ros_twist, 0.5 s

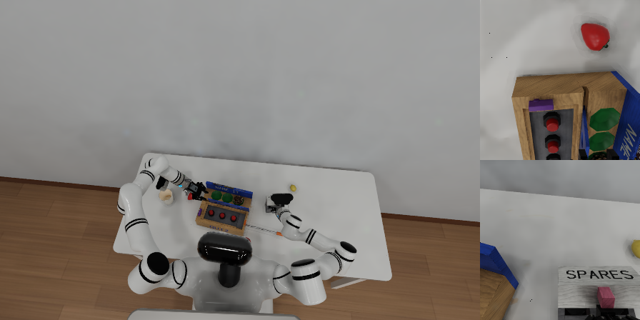R 396 -218 96, 57 5 -82, 8 -100 -1, 0. L 408 155 174, 0 -51 -86, 97 -21 12, 27. Camera -112 -28 1396, 51 1 -86, 4 -100 1

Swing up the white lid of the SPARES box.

right_twist: {linear: {x: 0.069, y: 0.007, z: 0.024}, angular: {x: -0.01, y: 0.25, z: 0.00}}
right_gripper: {position: 0.000}
left_twist: {linear: {x: 0.000, y: 0.000, z: 0.000}, angular: {x: 0.00, y: 0.00, z: 0.00}}
left_gripper: {position: 0.028}
